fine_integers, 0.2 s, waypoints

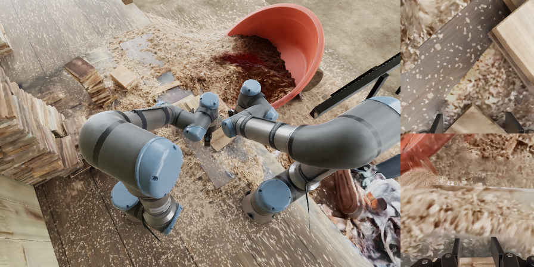R 391 -190 17, -2 3 -100, -77 -64 0, 41. L 324 -41 19, 0 -4 -100, 100 -10 0, 78. Camera -181 16 984, 48 -2 -88, 1 -100 2
39055,-19004,1689,-28243,13340,460,4117,32375,-4149,1937,23045,20879,-460,7754

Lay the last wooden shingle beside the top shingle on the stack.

38642,-18476,1468,-28247,13353,445,4115,32337,-4023,1738,23164,20835,-503,6102
